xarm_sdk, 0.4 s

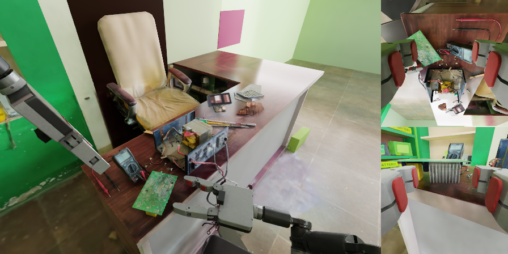R 496 37 31, 29 96 -1, 96 -29 -1, 106. L 472 295 243, 22 -23 -95, 72 69 0, 105. Base. Camera 73 2 639, 82 0 -58, 0 -100 0
right.set_servo_cartesian([496.3, 36.6, 31.4, -134.3, -89.0, 27.6])
right.set_gripper_position(848)
left.set_servo_cartesian([472.3, 295.3, 242.7, -180.0, 18.2, 133.9])
left.set_gripper_position(845)
base.move(0.0, 0.0, 0.0)

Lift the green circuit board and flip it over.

right.set_servo_cartesian([496.4, 38.3, 32.7, -127.2, -89.0, 20.5])
right.set_gripper_position(845)
left.set_servo_cartesian([465.2, 294.7, 243.8, -179.7, 18.2, 134.3])
left.set_gripper_position(842)
base.move(-0.1, 0.2, 0.0)
